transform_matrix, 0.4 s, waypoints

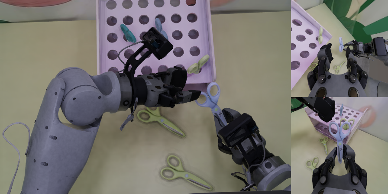R 381 -121 140, 79 51 -34, 56 -82 8, 18. L 429 -46 200, 18 -89 -42, -68 -42 60, 42. Camera 186 46 1037, 26 0 -97, 0 -100 0
right matrix: 0.241 0.564 0.790 0.381 0.258 -0.822 0.508 -0.121 0.935 0.081 -0.344 0.140; gripper: 0.018
left matrix: 0.706 -0.684 0.182 0.429 -0.179 -0.421 -0.889 -0.046 0.685 0.595 -0.420 0.200; gripper: 0.042

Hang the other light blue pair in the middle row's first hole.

right matrix: 0.164 0.572 0.803 0.397 0.237 -0.813 0.531 -0.118 0.958 0.104 -0.269 0.154; gripper: 0.000
left matrix: 0.771 -0.622 0.134 0.421 -0.124 -0.353 -0.927 -0.064 0.624 0.699 -0.349 0.190
